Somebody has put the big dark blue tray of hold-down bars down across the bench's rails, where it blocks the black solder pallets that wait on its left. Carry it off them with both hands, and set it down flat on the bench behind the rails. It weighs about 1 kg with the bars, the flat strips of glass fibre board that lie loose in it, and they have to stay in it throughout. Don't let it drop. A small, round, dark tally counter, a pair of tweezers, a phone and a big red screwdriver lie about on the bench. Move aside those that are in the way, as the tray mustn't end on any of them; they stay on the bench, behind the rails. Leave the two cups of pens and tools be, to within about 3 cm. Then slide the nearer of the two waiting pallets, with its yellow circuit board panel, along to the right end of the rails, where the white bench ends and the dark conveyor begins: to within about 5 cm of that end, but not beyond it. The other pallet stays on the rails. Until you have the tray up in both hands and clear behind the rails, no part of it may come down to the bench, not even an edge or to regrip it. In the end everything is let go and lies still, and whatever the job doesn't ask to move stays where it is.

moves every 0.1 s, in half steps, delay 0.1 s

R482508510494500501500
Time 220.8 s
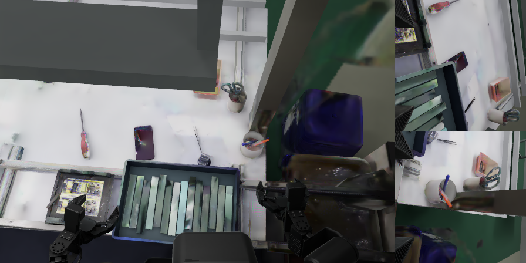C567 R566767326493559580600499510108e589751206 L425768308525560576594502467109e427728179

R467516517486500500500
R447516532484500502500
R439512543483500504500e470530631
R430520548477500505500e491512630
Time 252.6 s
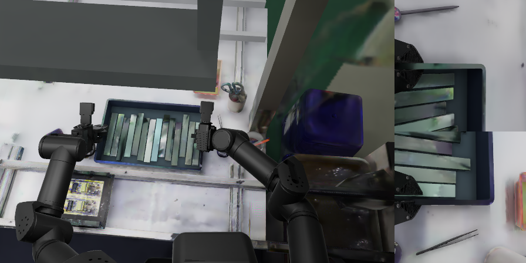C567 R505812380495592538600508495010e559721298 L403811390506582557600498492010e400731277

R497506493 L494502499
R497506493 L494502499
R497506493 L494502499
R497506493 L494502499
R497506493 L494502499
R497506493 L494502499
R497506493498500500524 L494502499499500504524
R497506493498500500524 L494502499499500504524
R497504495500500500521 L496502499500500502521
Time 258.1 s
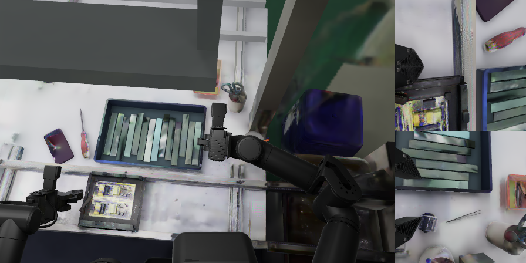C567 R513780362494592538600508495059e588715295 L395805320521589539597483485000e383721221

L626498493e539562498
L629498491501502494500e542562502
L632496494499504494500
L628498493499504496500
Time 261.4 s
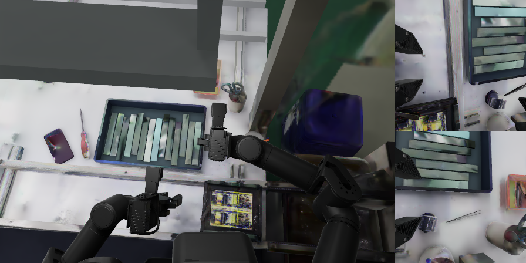C567 R513780362494592538600508495059e588715295 L478785313529588538595476481045e404749239

L483492504502498500512e458466510
L491496503502500502505
hold
hold
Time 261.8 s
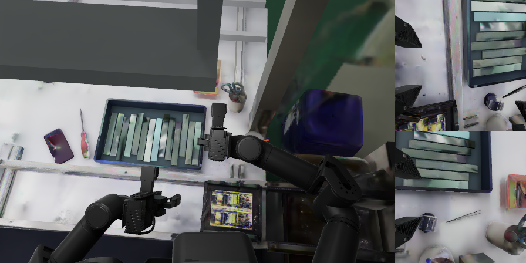C567 R513780362494592538600508495059e588715295 L476783313529588538595476481060e399744240

hold
hold
hold
hold
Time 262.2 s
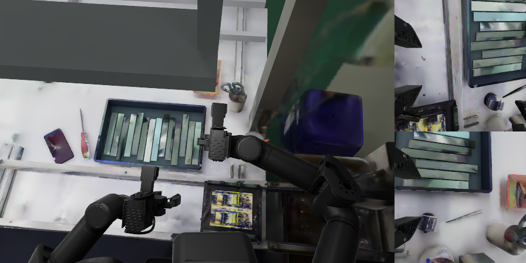C567 R513780362494592538600508495059e588715295 L476783313529588538595476481060e399744240

hold
hold
hold
hold
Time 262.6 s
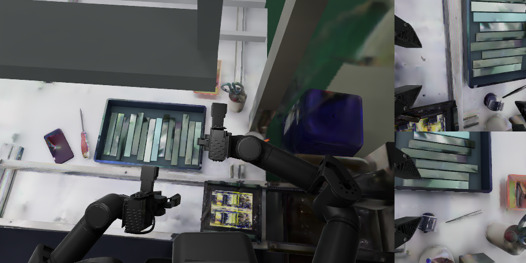C567 R513780362494592538600508495059e588715295 L476783313529588538595477481060e398744240

hold
hold
hold
hold
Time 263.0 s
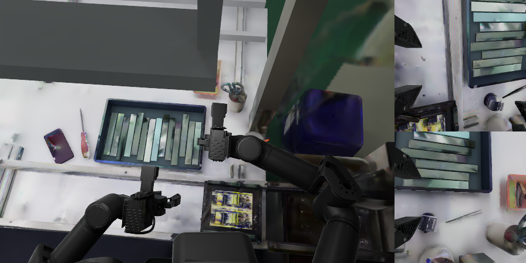C567 R513780362494592538600508495059e588715295 L476783313529588538595477481060e398744240

done
